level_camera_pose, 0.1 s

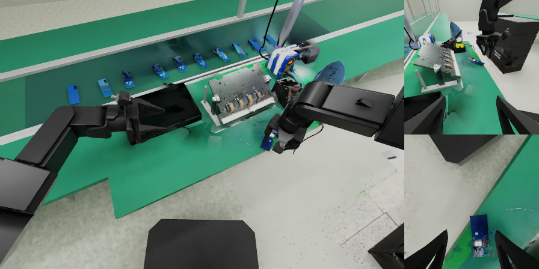R 266 542 277, -7 99 -11, -84 0 55, 61. L -107 435 293, 96 20 19, 19 0 -98, 64. Base. Camera 630, 2 87 49, 100 -3 0
R566635319493599489416500555061 L473609323596520519519500402064 B500500500

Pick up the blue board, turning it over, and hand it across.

R566635319493599489417500555061 L473609323596520519519500402066 B507493505
